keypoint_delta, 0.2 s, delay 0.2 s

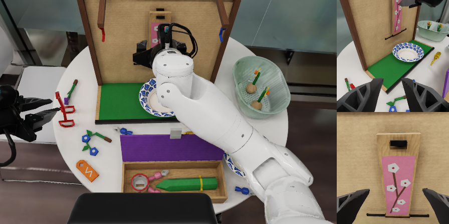R 10 558 590, -8 34 94, 100 0 8, 69. L -255 594 384, 58 47 67, 76 0 -65, 23. Camera 847, 5 84 54, 100 -6 0

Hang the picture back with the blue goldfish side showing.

R500503509495500499504499500 L498499501496500503503500497
